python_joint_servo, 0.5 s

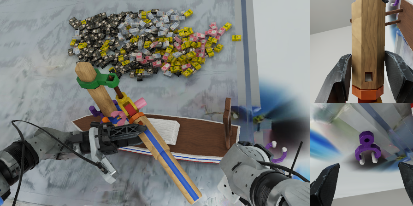R joints -38 -52 74 11 -55 16 46, 289 -254 60, 43 -29 -86, 67 74 8, 70. L joints -45 31 -54 48 85 -38 53, 300 -8 151, 24 -97 -6, 18 11 -98, 36. Camera 0 -198 717, 53 25 -81, 14 -97 -21
right.servo_j([-0.671, -0.912, 1.290, 0.186, -0.968, 0.287, 0.809])
right.gripper.move(0.070)
left.servo_j([-0.793, 0.542, -0.934, 0.836, 1.478, -0.671, 0.925])
left.gripper.move(0.036)

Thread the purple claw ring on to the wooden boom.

right.servo_j([-0.703, -0.838, 1.353, 0.330, -1.047, 0.274, 0.784])
right.gripper.move(0.071)
left.gripper.move(0.000)
